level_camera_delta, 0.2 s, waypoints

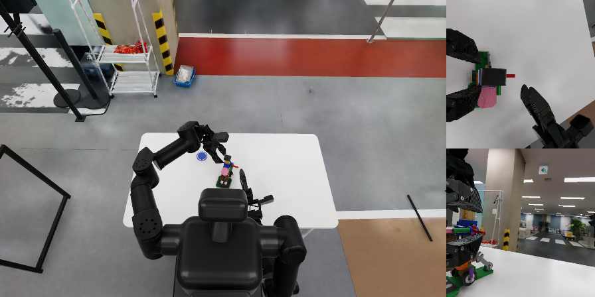R 108 1232 640, -19 -1 98, 10 99 2, 39. L 12 1209 707, 47 87 -14, -31 1 -95, 40. Camera 1384, 1 84 54, 100 -1 0

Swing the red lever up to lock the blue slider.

R488510504498507510501 L501500500500500500499
